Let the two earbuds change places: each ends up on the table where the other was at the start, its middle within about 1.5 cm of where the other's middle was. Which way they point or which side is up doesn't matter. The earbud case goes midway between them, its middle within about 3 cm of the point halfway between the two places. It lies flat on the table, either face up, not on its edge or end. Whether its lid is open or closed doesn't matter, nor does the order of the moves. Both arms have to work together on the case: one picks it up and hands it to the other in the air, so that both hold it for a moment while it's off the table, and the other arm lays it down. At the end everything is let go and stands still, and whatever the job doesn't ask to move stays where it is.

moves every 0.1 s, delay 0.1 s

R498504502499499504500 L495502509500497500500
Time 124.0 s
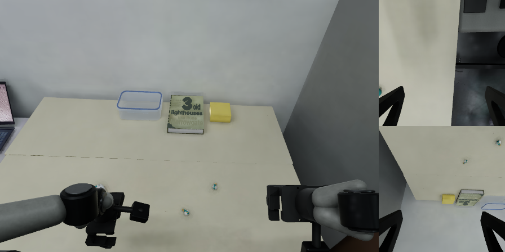C544 R559630326498582557400499497089e601621239 L454675327502600500501500400089e398589274

R497508504497499507500 L488506516499494500500
R495516509495498515500 L478512532499489500500
R493520513494497521500 L473517539499485499500
R492524515493496524500 L471518545499484499500
R491522515493496524500e502513512 L473518543498484499500e509517520
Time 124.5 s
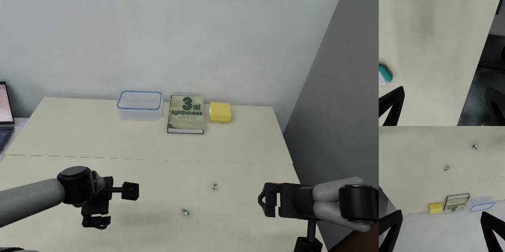C544 R555637329474584548404474493089e602623241 L443678344501600503518503402089e399593278

R492522515492496524500e502513514 L475518543498484498500e512518522
R491518516494496524500 L476516545499485498500
R492518516494496524500 L475515547499485498500
R491522514493496523500 L476518542498485499500
R494518514494497520500 L483522531498489499500
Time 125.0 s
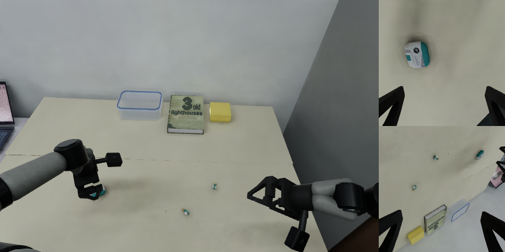C544 R548649336435569532426433494089e603627248 L427685368502600504545503411089e405602289

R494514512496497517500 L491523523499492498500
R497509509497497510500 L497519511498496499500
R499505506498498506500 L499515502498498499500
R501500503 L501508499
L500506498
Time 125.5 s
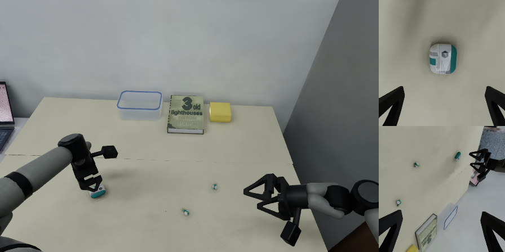C544 R546655341419554525444417497089e604627254 L423692377502600504553502415089e411609296

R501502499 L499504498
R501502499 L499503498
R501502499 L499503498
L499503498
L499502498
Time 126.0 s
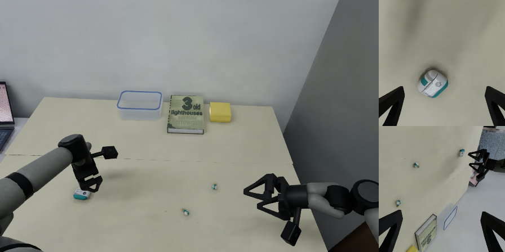C544 R546655341419554524444417497089e604627255 L422692377503600503554501416089e411610296

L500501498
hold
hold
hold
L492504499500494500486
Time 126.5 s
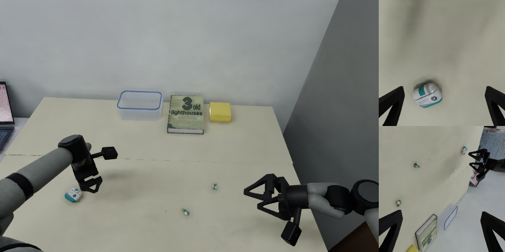C544 R546655341419554524444417497089e604627255 L422693377503600503554501416089e411610296

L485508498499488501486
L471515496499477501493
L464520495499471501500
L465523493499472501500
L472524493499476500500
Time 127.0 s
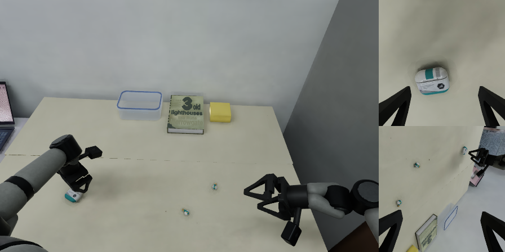C544 R546655341419554524444417497089e604627255 L409698376500600503579502439074e413615297

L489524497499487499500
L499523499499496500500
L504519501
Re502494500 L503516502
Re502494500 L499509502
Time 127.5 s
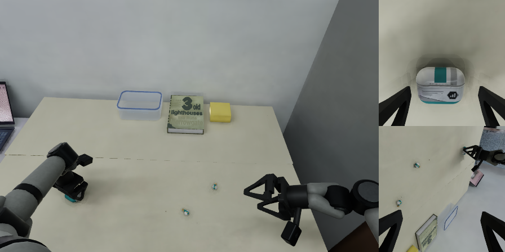C544 R546655341419554524444417497089e604627255 L404709374501600501588500453074e417621299

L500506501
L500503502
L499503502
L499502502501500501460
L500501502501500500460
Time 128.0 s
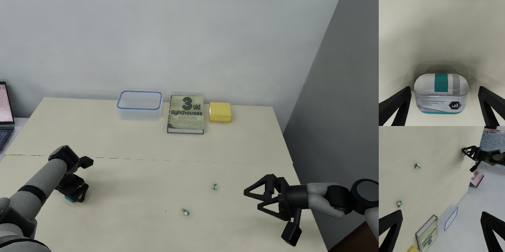C544 R546655341419554524444417498089e604626255 L404712374501600501588500453067e419623300

L500500501500500500460
L501500501500500500460
L500499502500500501460
L500499501500500500460
R498501502499500501500 L502492501
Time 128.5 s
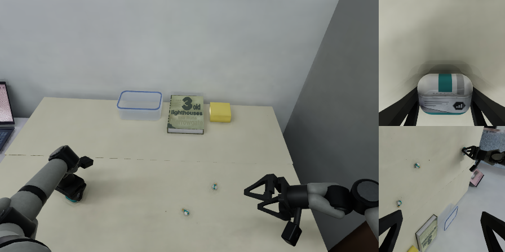C544 R546655341419554524444417498089e604625255 L404712374500600502588501453053e419623300

R495501503498500502500 L503485500501501499490
R489504506495501504500 L514474499502502493490
R485503511492502507500 L520468497502502488490
R481503514490502509500 L533471494502503481490
R480501518489503510500 L545476492503504476490
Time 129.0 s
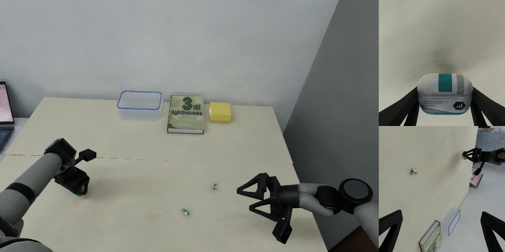C544 R540659343415550520451413508089e605622260 L413701375514599505586491450053e413620295

R479499521490503509500e494498528 L554480491504505473490
R478497525491504510500e488516524 L556483489504506472490
R475497524491503511500 L557483489504507471490
R473499520489503512500 L557482490504507471490
R473500518489503513500 L558481491504506471490
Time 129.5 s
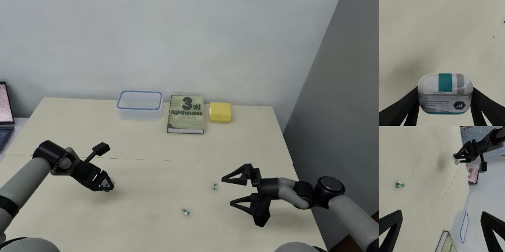C544 R530662351409539516467411530089e601623272 L442690372560579510567458439053e406624287

R473501519489502512500 L560480491504506470490
R474503520488503512500 L561480491504507470490
R473502519488503512500 L564479491504507469490
R476502516490502510500 L564477492504507469490
R478502514491502509500 L563476492505507469490
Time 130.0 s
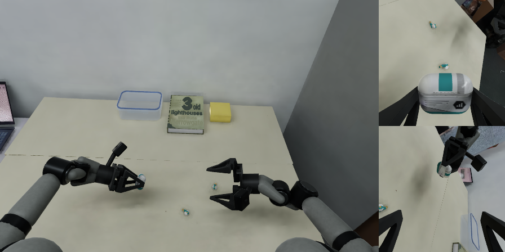C544 R518665360404524514486415551089e593632281 L471680369592538507531438428053e410635283

R482500511492501508500 L559478493505506471490
R484500509494500506500 L554480494504505472490
R489499506496500504500e490510504 L539485495502504480490
R491498504498500503500e493509501 L527490495501504487490
R495498501 L511494498501502494490
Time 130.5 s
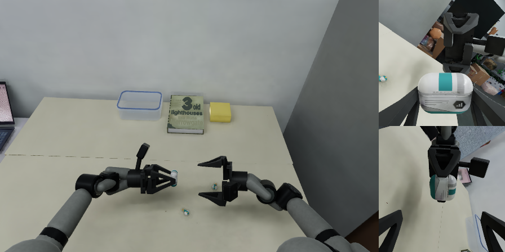C544 R512667364403517514495421561089e587636285 L497670367600496499497438421053e422648284

R496499499 L503497500
R498499500
R497499499
R497498499
R497498499
R498499500
hold
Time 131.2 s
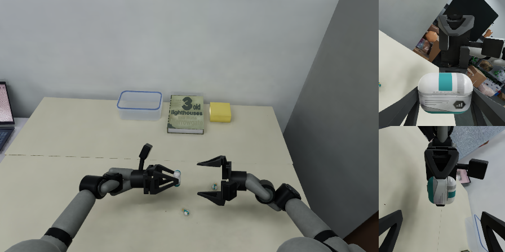C544 R511666364402516514496421561089e586637285 L498670367600493499495439421053e424649285

hold
hold
hold
R493501501500500500481
R485503503500500500481
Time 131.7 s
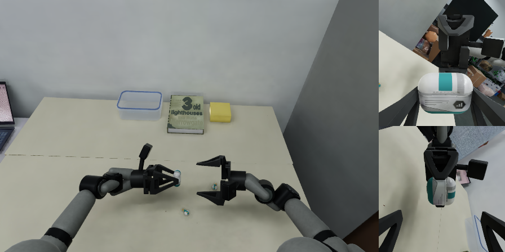C544 R510666365402516514496421561084e585638285 L498670367600493498494439421053e424649285

R473505506500500501491
R464507506
R467506504
R475503504
R486503503
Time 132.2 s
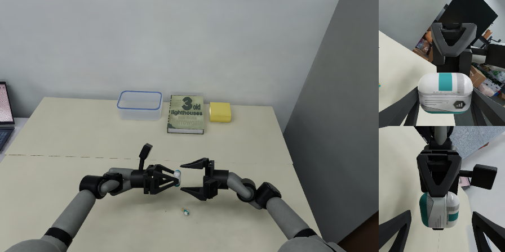C544 R497668367402515514497421561069e579643287 L498670367600493498494439421053e424649285

R492503502e494507499
R497503501500501499460
R499503500500501499460
R500501499500500499460
R500500500500500499460
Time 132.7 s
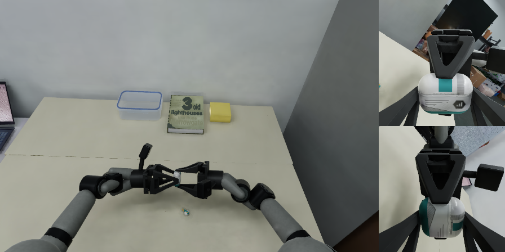C544 R494669367402515514497422562046e577645287 L498669367600493498494439421053e424649285

R500499500501500500460
R500499501501500500460
hold
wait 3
L500500500500500500525
L500500500500500500525
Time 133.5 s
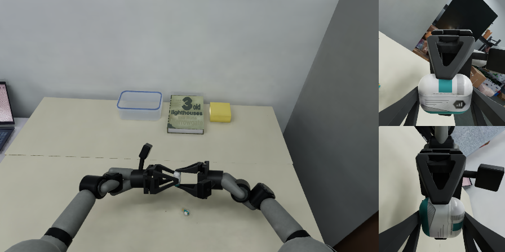C544 R494670367402515514497422562045e577645287 L498669367600493498494439421054e424649285

L500500500500500500522
hold
hold
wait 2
L493501501
L485502501
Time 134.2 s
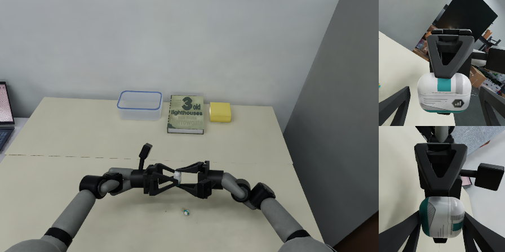C544 R495670367402516514496421562045e578644287 L498669367600492498494439421076e423648284

R503504501497502494490 L476505497504502506500
R507509502495504487490 L470507495507503512500
R514517503492508476490 L476509489513506519468
R520522505489510469490 L485509484516509524468
R522522504488510466490 L490511481517510526482
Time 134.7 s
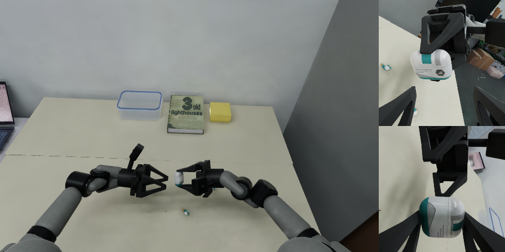C544 R497674369410538521486429569045e583640286 L489672363599511491499448415053e416643283

R523522506488510466490e511480503 L488512482518509527500
R522520505488510467490e502486508 L486513483519509527500
R521519504488511468490 L487512483518509527500
R518517504489510468490 L487511483518509527500
R516513508489510469490 L487510483518509527500
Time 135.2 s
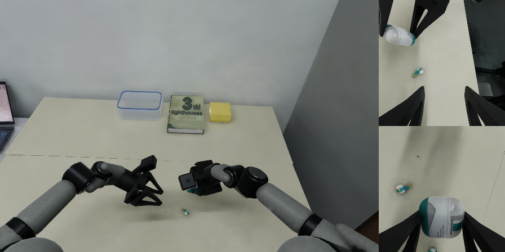C544 R508687371453586520467462586045e586630290 L485678352580559486500477403044e406631280

R515512509489510470490 L486510486517508525500
R518514509489511469490 L487509487516507523500
R512515507491509475490 L490506492511505516500
R508515507494507481490 L493502496507503510500
R505512504496504488490 L494501501504500505500
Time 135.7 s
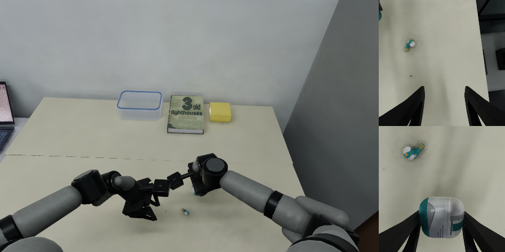C544 R516697374504600507471494596045e572626304 L482683345552585494491498400044e401621279

R503509501497503493490 L497500501
R503502501499502497490 L498501501
R503500501 L498501501
R503499500 L498501501
R503499500 L498501501
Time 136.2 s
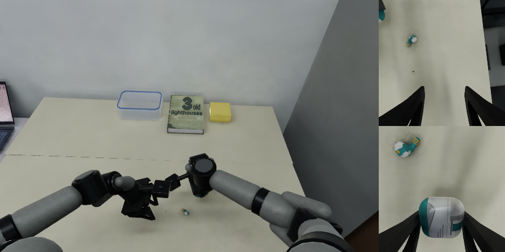C544 R516700375512599504473499596045e566626307 L481682345549587496491500400044e401620279

R503499500 L498501500
R503499500
R503500500
R502500500
hold
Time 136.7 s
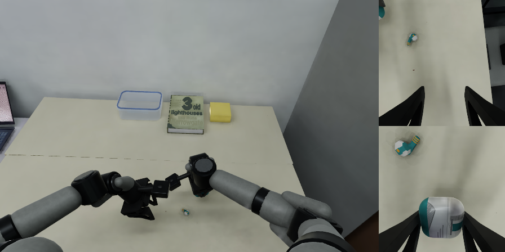C544 R516700375512599504474499597045e566626307 L480683345549587496491501400044e401620279

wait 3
R501505499
R501509500
R500519500
R497526499
R495522498
R495514499e494502501
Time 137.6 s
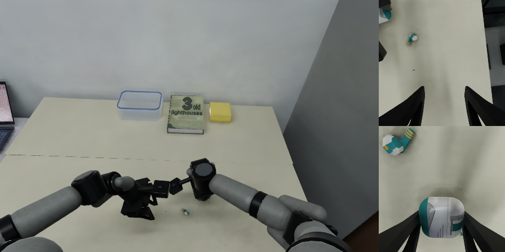C544 R518707374514599503475500597045e565628306 L480683345549587496491501400044e401620279

R495506502e496498502
R495502501 Le500493503
R495502501 Le500493503
R495504500 L499499502
R495503500500499501516 L499499502
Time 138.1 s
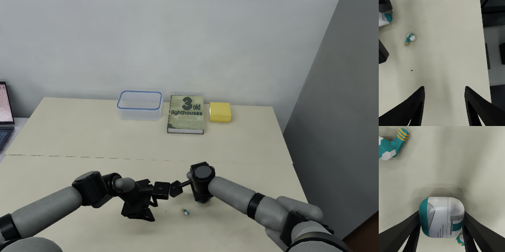C544 R519710375514599504476500597045e563629307 L480683345548587496491501400044e401618280

R494501500500499501516 L500500500
R495501499500499501514
R495502499
R496502499
R496501499
